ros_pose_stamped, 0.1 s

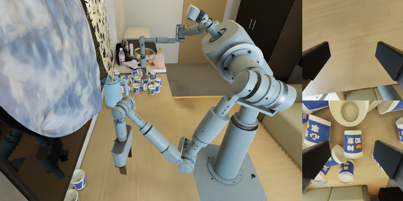R 541 -587 124, -5 -2 -100, 12 -99 1, 77. L 448 408 133, 0 -3 -100, -1 -100 3, 83. Camera 265 859 813, 12 -82 -57, -99 -14 0
right_pose: {position: {x: 0.5410, y: -0.5870, z: 0.1238}, orientation: {x: 0.998, y: 0.057, z: -0.023, w: 0.006}}
right_gripper: {position: 0.0769}
left_pose: {position: {x: 0.4484, y: 0.4079, z: 0.1334}, orientation: {x: 1.000, y: -0.003, z: 0.000, w: 0.013}}
left_gripper: {position: 0.0831}

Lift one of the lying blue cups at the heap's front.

right_pose: {position: {x: 0.5411, y: -0.5880, z: 0.1178}, orientation: {x: 0.998, y: 0.057, z: -0.024, w: 0.010}}
right_gripper: {position: 0.0749}
left_pose: {position: {x: 0.4484, y: 0.4079, z: 0.1334}, orientation: {x: 1.000, y: -0.004, z: 0.000, w: 0.013}}
left_gripper: {position: 0.0813}
